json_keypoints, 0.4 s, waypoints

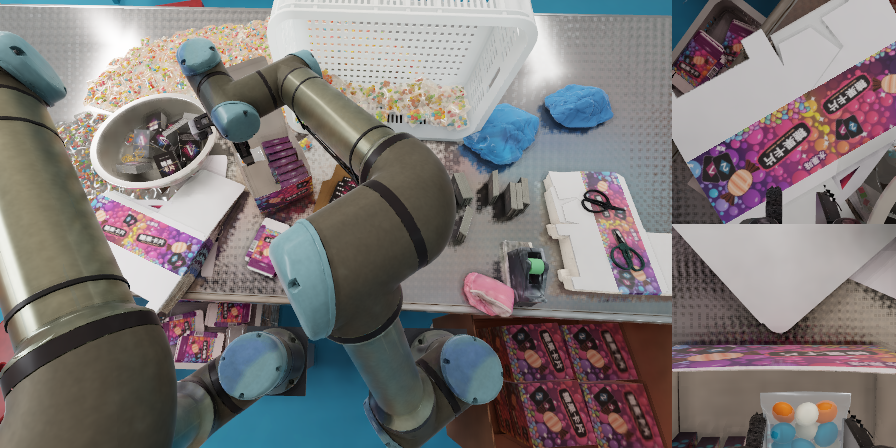R 519 301 140, 0 0 -100, 90 44 0, 41. L 291 575 339, 0 0 -100, 81 59 0, 20. Camera 34 38 852, 37 2 -93, 1 -100 -2
{"right": {"points": [518.3, 300.6, 260.5, 491.1, 287.4, 140.3, 546.3, 314.4, 140.6]}, "left": {"points": [291.4, 575.5, 458.7, 307.6, 587.2, 338.7, 275.2, 563.7, 338.7]}}

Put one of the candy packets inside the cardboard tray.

{"right": {"points": [517.9, 300.6, 200.9, 495.0, 289.5, 80.9, 541.4, 312.1, 81.0]}, "left": {"points": [291.3, 575.6, 458.8, 307.3, 587.1, 338.8, 275.3, 564.0, 338.8]}}
